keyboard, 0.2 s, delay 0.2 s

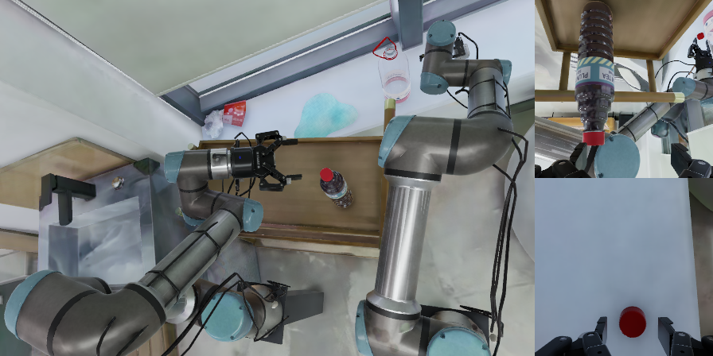R 120 1313 694, -2 100 7, 9 7 -99, 55. L -245 827 289, 92 39 8, -9 0 100, 87. Camera 1347, -36 89 27, 93 37 0

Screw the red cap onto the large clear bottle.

R> f2 s1
